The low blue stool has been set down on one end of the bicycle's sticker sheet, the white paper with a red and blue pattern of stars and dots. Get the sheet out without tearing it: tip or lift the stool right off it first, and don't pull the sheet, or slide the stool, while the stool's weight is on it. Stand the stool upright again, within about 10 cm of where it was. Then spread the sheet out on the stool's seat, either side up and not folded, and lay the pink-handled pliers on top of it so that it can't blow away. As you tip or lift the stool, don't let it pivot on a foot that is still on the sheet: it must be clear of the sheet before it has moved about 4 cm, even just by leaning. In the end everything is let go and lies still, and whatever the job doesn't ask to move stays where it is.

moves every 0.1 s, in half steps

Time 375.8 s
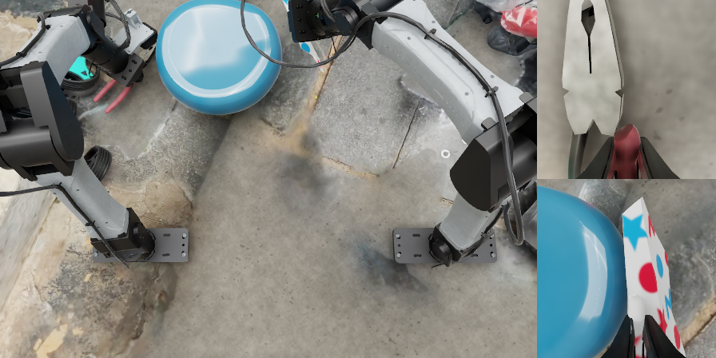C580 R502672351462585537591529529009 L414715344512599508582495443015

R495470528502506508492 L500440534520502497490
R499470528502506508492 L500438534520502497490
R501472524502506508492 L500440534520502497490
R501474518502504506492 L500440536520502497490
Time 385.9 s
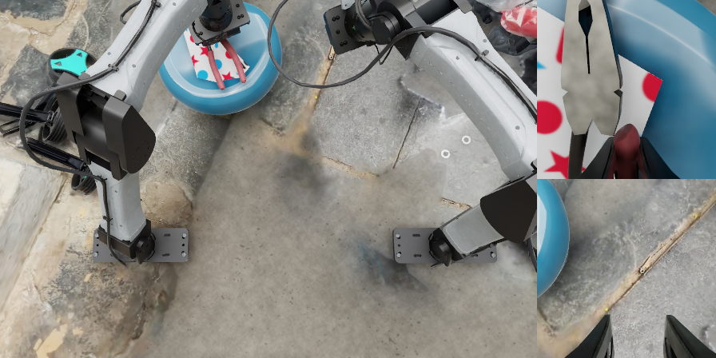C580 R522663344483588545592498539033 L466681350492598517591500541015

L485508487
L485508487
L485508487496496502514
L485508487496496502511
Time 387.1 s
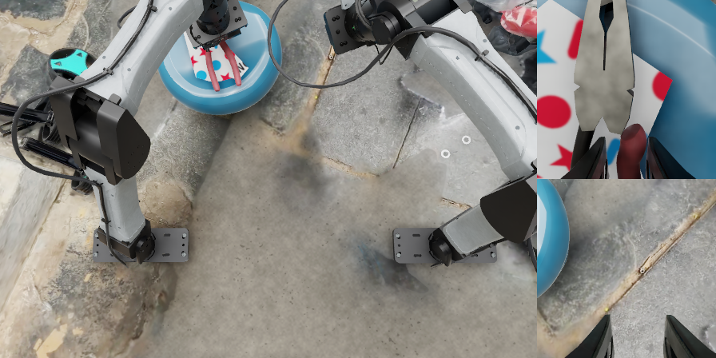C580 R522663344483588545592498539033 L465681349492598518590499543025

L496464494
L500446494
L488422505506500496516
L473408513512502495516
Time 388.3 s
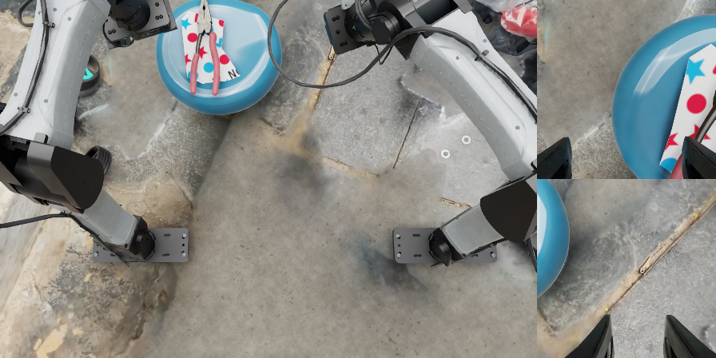C580 R522663344483588545592498539034 L436664343491597522595502530070

L480478503510534499513
L478480503510530497506
L484478503510526497500
L492476504510524497500
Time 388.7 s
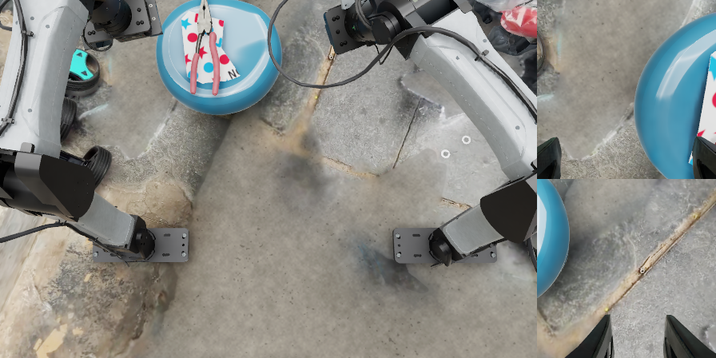C580 R522663344483588545592498539034 L430663342493597524598502522080

L498478506510522497500
L500480506510520497500
L500480508510520497500
L500478508510518497500
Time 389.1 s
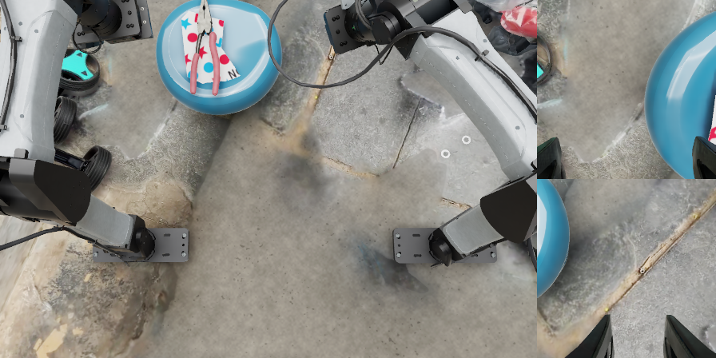C580 R522663344483588545592498539034 L427663341493597525599502517080

L500478508510518497500
L506480508510516495500
L511482511510514495500
L515482511508512494500
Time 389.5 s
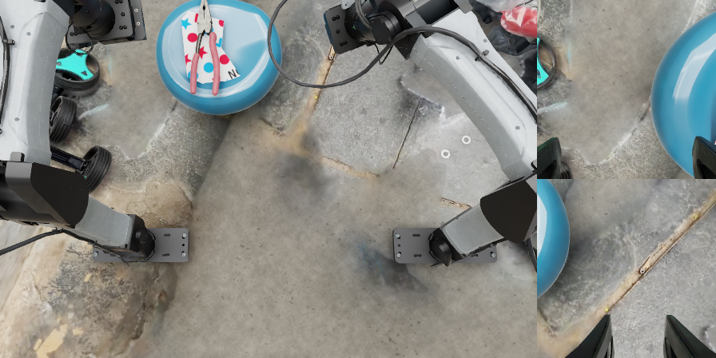C580 R522663344483588545592498539034 L425662341494596526599502514080

L517482511508510496500
L515482511508510496500
L515482511508508496500
L515482511508508496500
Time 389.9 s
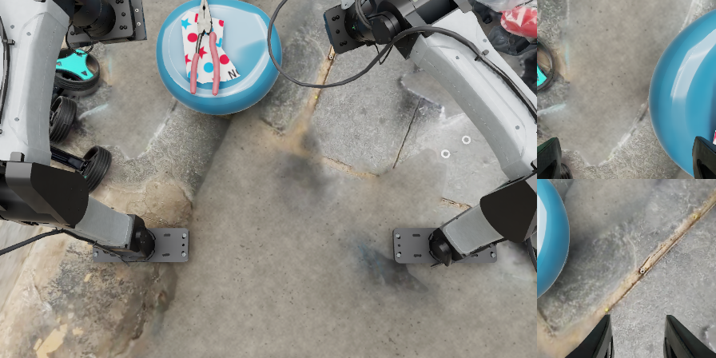C580 R522663344483588545592498539034 L425662341496596526599501512080

L514482509508506496500
L510484507506504498500
L506486506
L504490504
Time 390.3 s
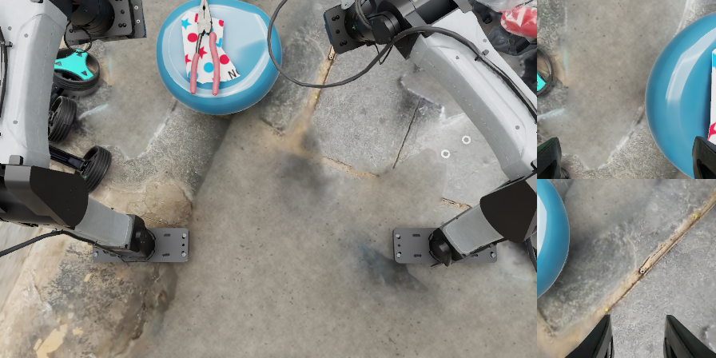C580 R522663344483588545592498539034 L426660342497596529599500511080

L502496502
hold
hold
hold
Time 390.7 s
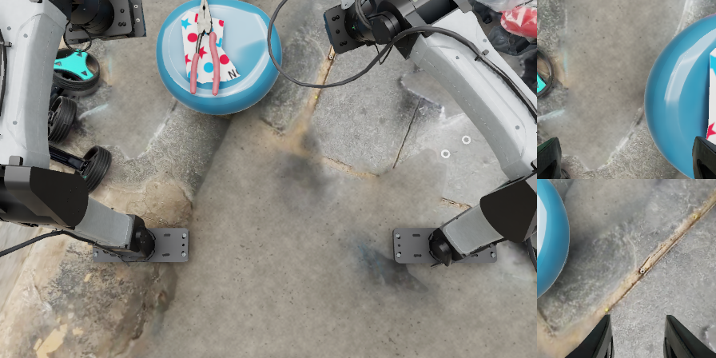C580 R522663344483588545592498539034 L426660342497596529599500510080

hold
hold
hold
hold
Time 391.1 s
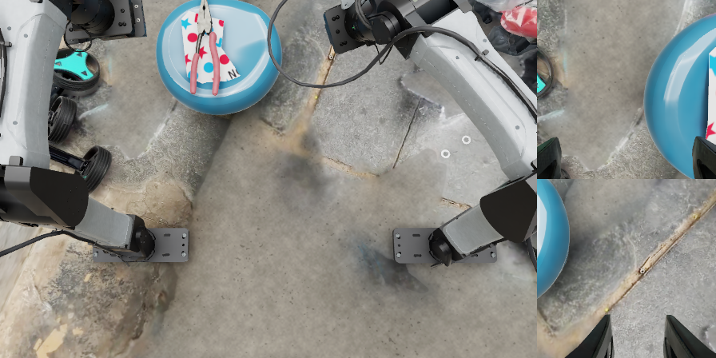C580 R522663344483588545592498539034 L426660343497596529599500510080

hold
hold
hold
hold
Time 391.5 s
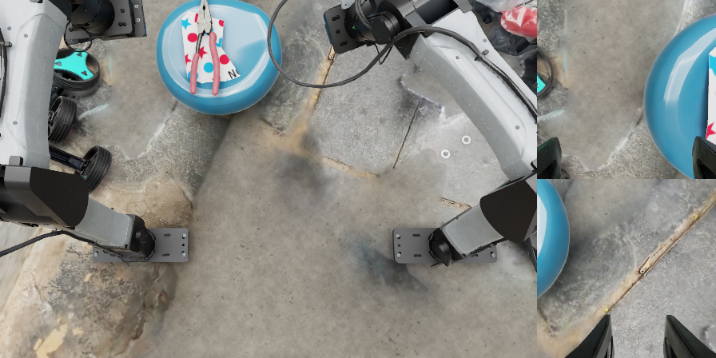C580 R522663344483588545592498539034 L426660343497596529599500510080

done
